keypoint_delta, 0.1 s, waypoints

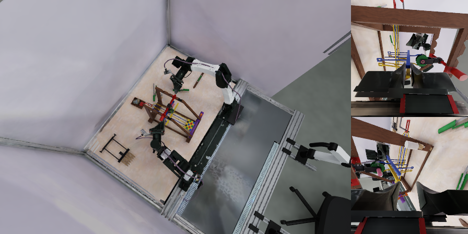R 5 1126 530, -56 50 -66, 2 80 60, 49. L -87 1138 298, -2 3 100, -3 -100 3, 12. Camera 1298, 1 96 28, 100 -1 0

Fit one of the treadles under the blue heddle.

R500501501500495497500502502 L495504502502505500500482501
